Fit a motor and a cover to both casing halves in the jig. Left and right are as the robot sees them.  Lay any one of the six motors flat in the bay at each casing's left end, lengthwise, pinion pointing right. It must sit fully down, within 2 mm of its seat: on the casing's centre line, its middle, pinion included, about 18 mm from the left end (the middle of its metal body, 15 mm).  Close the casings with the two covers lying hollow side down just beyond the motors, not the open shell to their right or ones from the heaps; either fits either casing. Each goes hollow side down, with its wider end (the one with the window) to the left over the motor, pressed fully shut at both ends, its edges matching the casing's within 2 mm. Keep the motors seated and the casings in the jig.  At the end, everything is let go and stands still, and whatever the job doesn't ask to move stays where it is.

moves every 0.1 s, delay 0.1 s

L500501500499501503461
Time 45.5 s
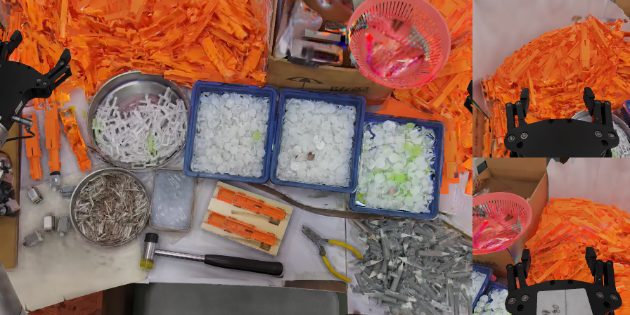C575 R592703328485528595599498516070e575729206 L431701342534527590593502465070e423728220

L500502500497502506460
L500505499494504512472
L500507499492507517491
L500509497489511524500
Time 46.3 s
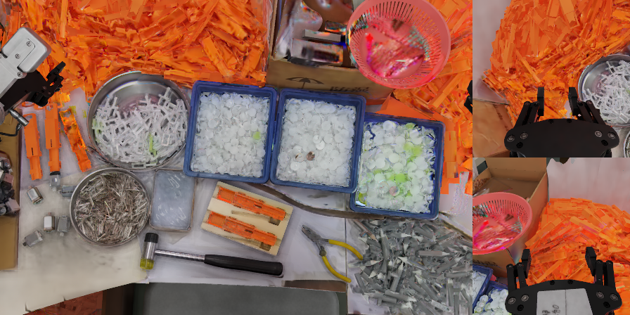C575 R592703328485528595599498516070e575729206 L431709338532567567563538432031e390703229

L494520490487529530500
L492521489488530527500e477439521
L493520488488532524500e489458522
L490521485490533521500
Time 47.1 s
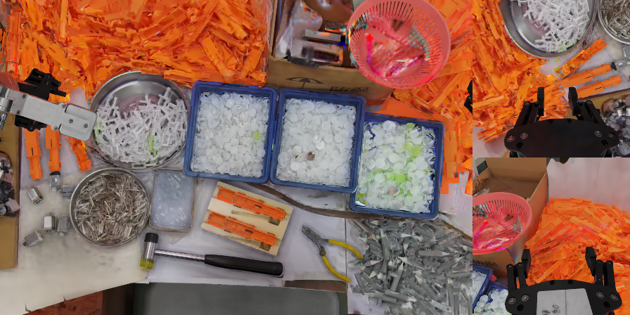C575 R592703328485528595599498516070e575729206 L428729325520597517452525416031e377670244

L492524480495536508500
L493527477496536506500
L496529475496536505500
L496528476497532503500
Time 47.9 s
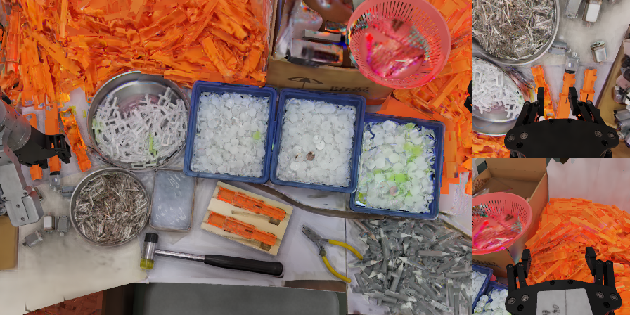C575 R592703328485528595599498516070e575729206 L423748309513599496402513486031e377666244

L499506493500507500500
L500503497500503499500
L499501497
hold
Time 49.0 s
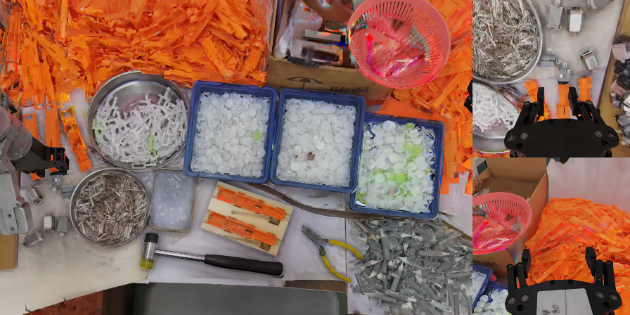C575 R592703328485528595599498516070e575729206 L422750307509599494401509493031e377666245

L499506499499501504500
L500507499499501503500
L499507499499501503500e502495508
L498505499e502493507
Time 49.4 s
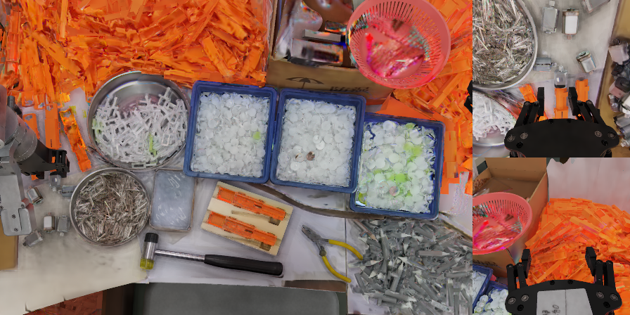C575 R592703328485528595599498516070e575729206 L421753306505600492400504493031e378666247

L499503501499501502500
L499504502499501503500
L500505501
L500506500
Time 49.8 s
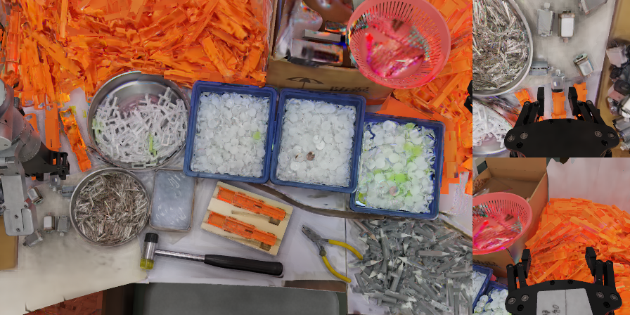C575 R592703328485528595599498516070e575729206 L421754306502600492400501494031e378665249

L500507499500500501500
L501506499e502495506
L502505500e502494506
L500504502
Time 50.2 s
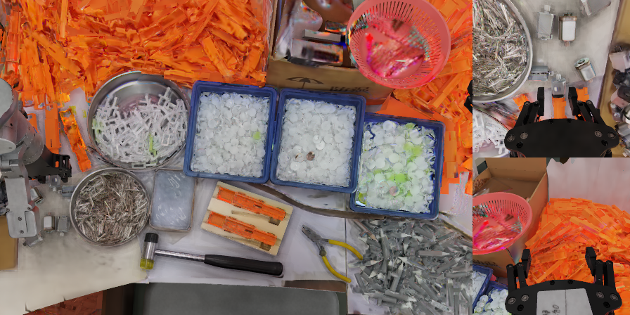C575 R592703328485528595599498516070e575729206 L421757305501600491400501494031e379665249

L500504501
L500504500
L500504500
L501505500
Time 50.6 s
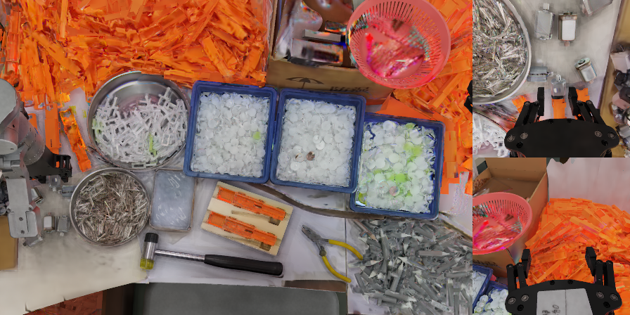C575 R592703328485528595599498516070e575729206 L420758305501600492400500494031e379664250

L501505500
L501505500e502495505
L500504500e502494505
L499502501
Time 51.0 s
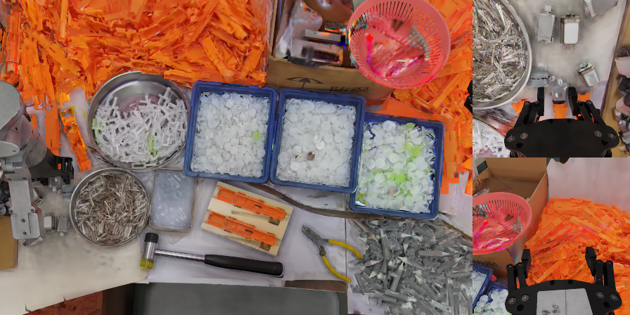C575 R592703328485528595599498516070e575729206 L421760305501600491400501494031e379664251

L500502502
L501503501
L501502501500500501479
L500502500500500501479
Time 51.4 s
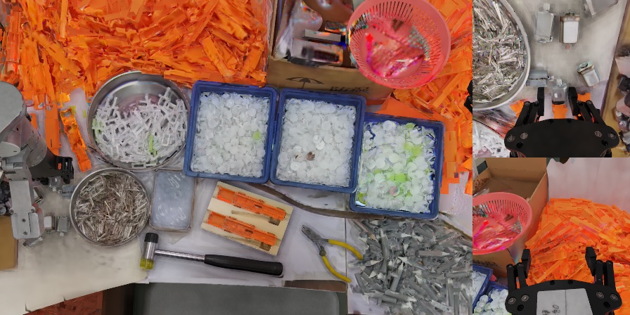C575 R592703328485528595599498516070e575729206 L421761305501600492400500494024e379663251

L500501500500500500487
L500501500500500500493
L500501500500500500493
L500500500500500500493
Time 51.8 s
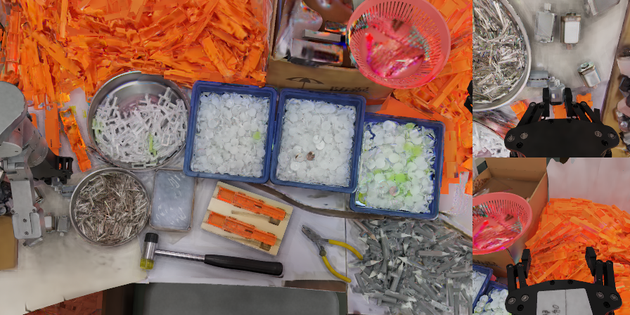C575 R592703328485528595599498516070e575729206 L421761305501600492400500494019e379663251

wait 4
L500495500
L500489500
L505480500500498500490
L510474501500496500490
L525476501499490500490
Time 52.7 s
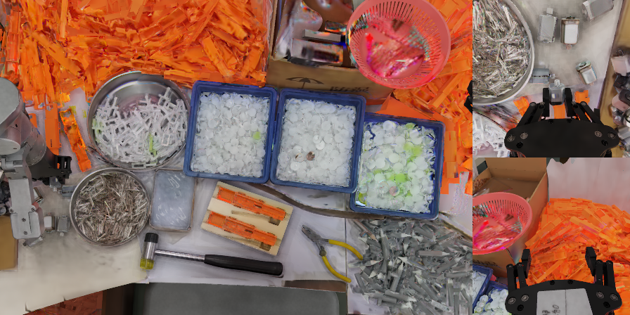C575 R592703328485528595599498516070e575729206 L422755304500599490400499491019e380662252

L537482500499485500490
L553490498498481499490
L561495496497477498490e517493532
L566498495496475498490e521493535
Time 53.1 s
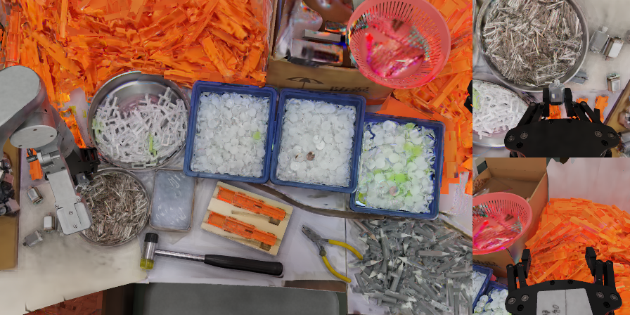C575 R592703328485528595599498516070e575729206 L442750303506599487408500460019e384661259

L564499496497475499490
L567499495497475498490
L567499493497475496490
L567501493498475496490
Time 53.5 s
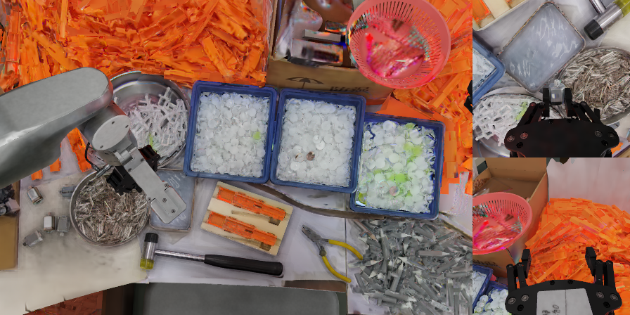C575 R592703328485528595599498516070e575729206 L467750301514598486432499427019e393662271

L566503493498475496490e528512526
L558505493498480496490e527515522
L548507494499483497490
L533506495499488498490
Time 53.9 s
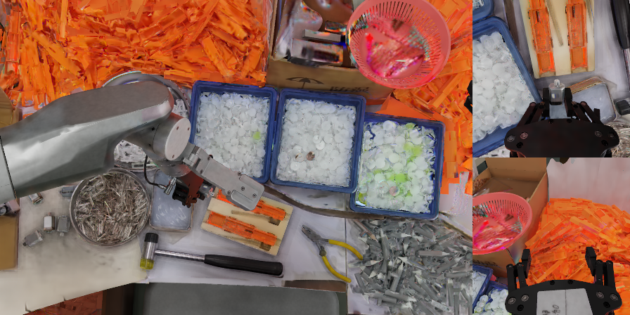C575 R592703328485528595599498516070e575729206 L490752298522597491460500408019e403667279

L521505496499494498490
L510502499500497498490
L504500499
L502498499
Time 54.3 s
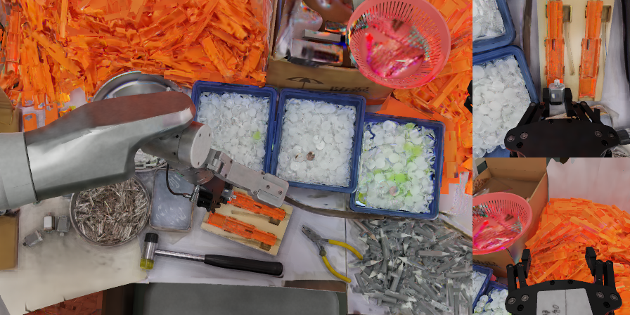C575 R592703328485528595599498516070e575729206 L495754297524597491465500406019e406671281

L502498500
L501498500
L501499500
L501499500
hold
L500502500
L499505501
L498505501
L497505501
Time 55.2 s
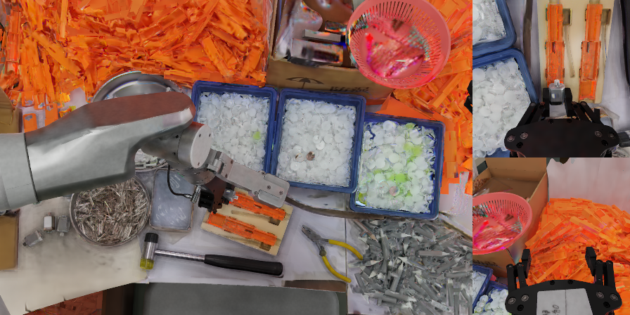C575 R592703328485528595599498516070e575729206 L495755297525597491465500406019e406671280

L498505501
L497505502
L497505502
L498505501501500504490
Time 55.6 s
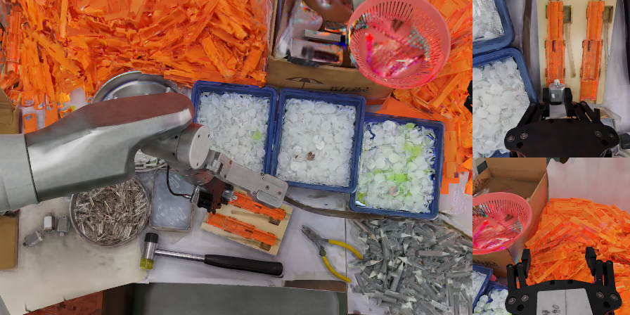C575 R592703328485528595599498516070e575729206 L495756297525596491465500406019e407672281

L499505501502500507490
L502503500502501507490
L502504500502501507490
L501504499502501505490
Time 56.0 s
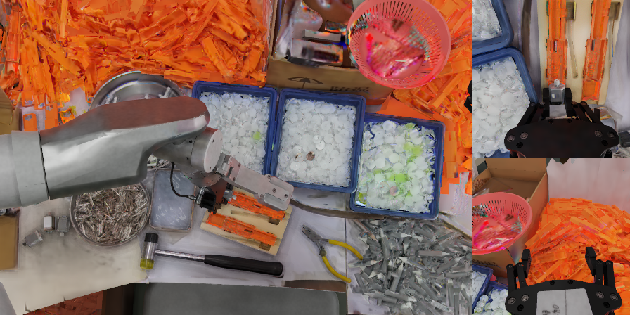C575 R592703328485528595599498516070e575729206 L495757298516599494466500406019e410671283

L500500500500500500490
L500500500500500500490
hold
hold
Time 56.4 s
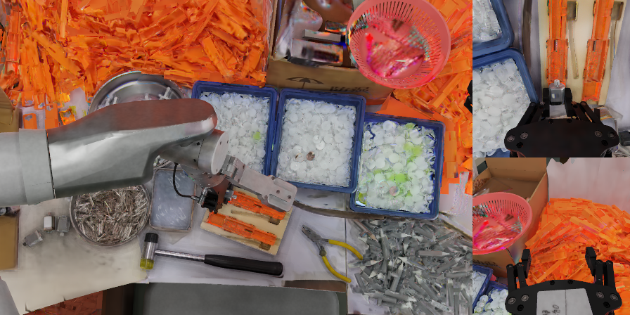C575 R592703328485528595599498516070e575729206 L495757298515599495466500406019e411671284

hold
hold
L500496499498501495490
L500491499496501489490
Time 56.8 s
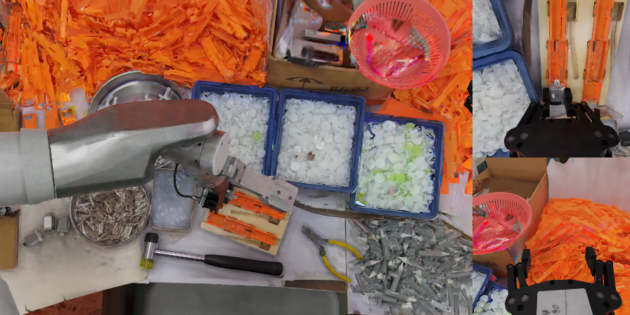C575 R592703328485528595599498516070e575729206 L496757297517598494464501407019e410671283

L497493500497499493490
L497498500
hold
hold
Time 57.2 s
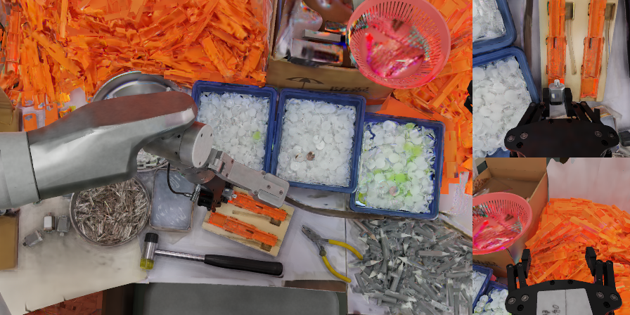C575 R592703328485528595599498516070e575729206 L495755297523597491465500406019e407671281

hold
L502500499500501500490
L503501499
L503502500
L501504501
L499504502
L498504501
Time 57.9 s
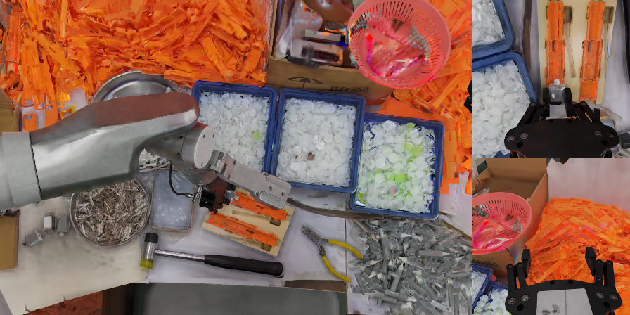C575 R592703328485528595599498516070e575729206 L496756297523597491464500407019e408672281

L499505501501501502490
L500505501502500505490
L501504501503500507490
L502504500503501507490
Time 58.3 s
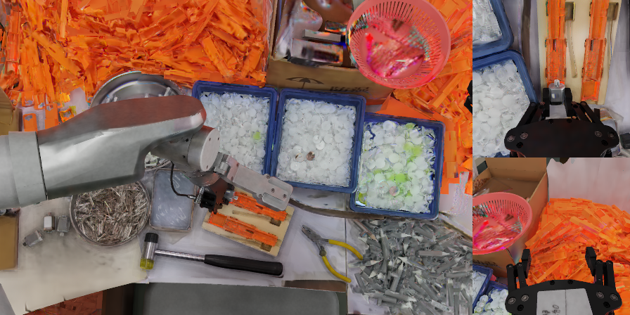C575 R592703328485528595599498516070e575729206 L496757298518598494464501407019e410671283

L501504499502501505490
L500500500500500500490
L500500500500500500490
hold
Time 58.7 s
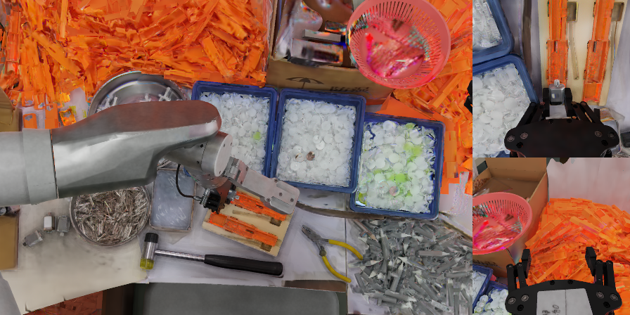C575 R592703328485528595599498516070e575729206 L496757298515599495464501407019e412671284

hold
hold
hold
L500496500498501495490
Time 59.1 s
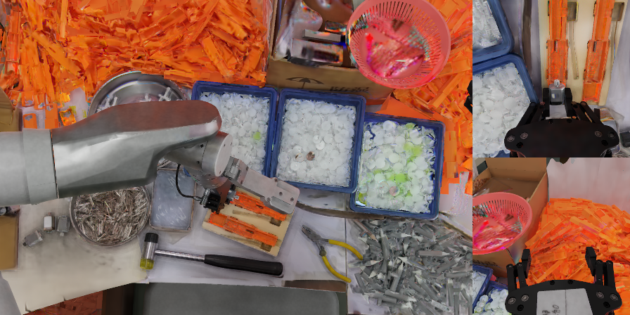C575 R592703328485528595599498516070e575729206 L496757298515599495464501407019e411671283

L499491499496501490490
L497493501497499493490
L497497501
hold
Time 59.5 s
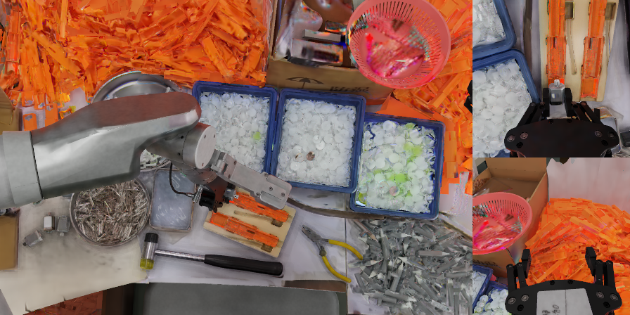C575 R592703328485528595599498516070e575729206 L496755298523597492463501407019e408671281

hold
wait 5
L501501500499501500490
L503501500
L502503501
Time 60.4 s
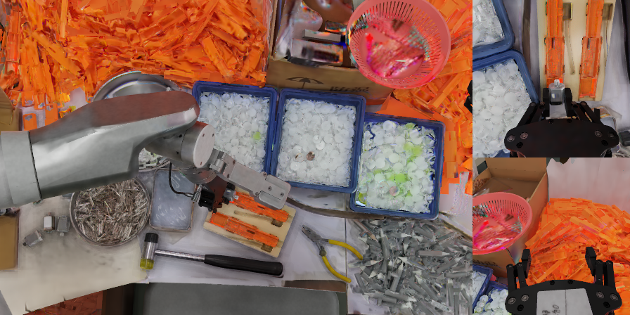C575 R592703328485528595599498516070e575729206 L496755297523597491463500407019e407671281

L501504500
L499505501
L499504501
L499504501501501503490
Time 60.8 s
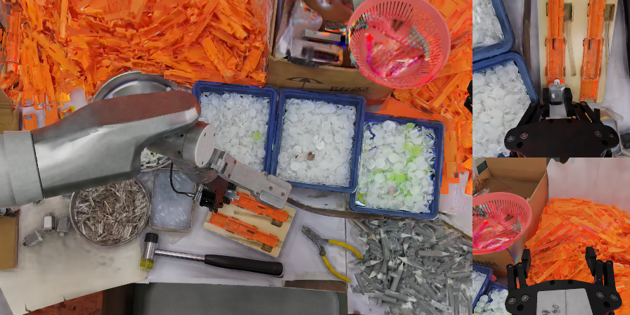C575 R592703328485528595599498516070e575729206 L496756297523597490463500407019e409671282

L500505501502500505490
L502504500503500507490
L502504500503501507490
L502504499502501505490
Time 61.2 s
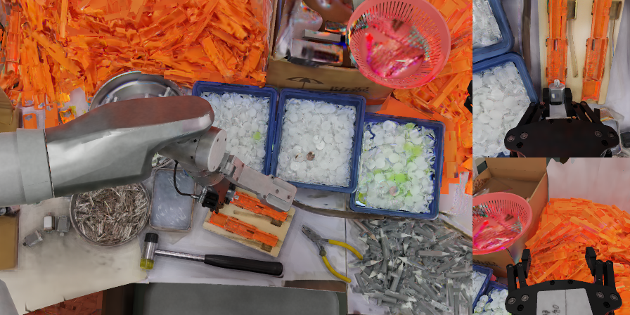C575 R592703328485528595599498516070e575729206 L496757298515599494463500407018e411671284

L500500500500500500490
L500500500500500500490
hold
hold
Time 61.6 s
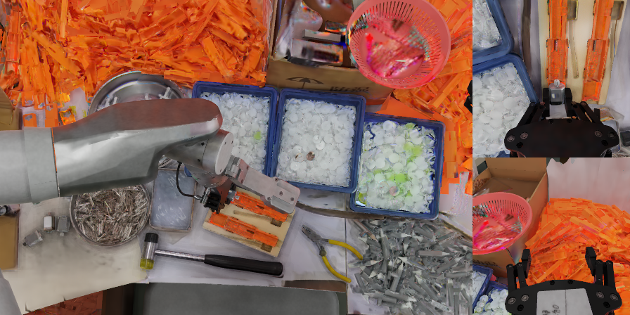C575 R592703328485528595599498516070e575729206 L496757298514599494463500407018e413671284

hold
hold
L501496500498501495490
L501491499496501489490
